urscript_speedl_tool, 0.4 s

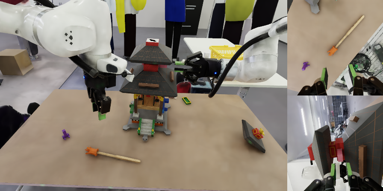R 148 276 608, -99 1 13, 1 100 -2, 25. L -148 369 418, -7 99 -7, 60 -1 -80, 50. Camera 577, 1 57 82, 100 -2 0

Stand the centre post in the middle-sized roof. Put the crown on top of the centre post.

speedl(in_tool([-0.058, 0.000, -0.045, -0.26, 0.13, 0.35]), a=5) # right
rq_move(182) # right
speedl(in_tool([-0.022, -0.003, 0.047, -0.13, -0.01, -0.50]), a=5) # left
rq_move(109) # left
